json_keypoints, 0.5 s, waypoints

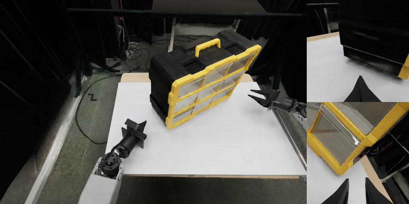R 616 -398 90, 59 80 -15, 69 -40 60, 22. L 473 101 64, 85 -51 -16, -51 -86 2, 0. Camera 159 59 640, 60 1 -80, 0 -100 -1
{"right": {"points": [545.5, -493.6, 107.8, 601.3, -389.8, 77.4, 630.3, -406.4, 102.4]}, "left": {"points": [371.3, 161.7, 83.4, 467.7, 92.2, 63.8, 477.9, 109.4, 63.3]}}

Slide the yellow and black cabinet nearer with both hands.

{"right": {"points": [659.6, -477.9, 102.0, 698.4, -366.3, 72.6, 730.5, -379.0, 96.7]}, "left": {"points": [394.5, 134.5, 88.5, 480.1, 50.5, 77.3, 492.8, 65.9, 77.1]}}
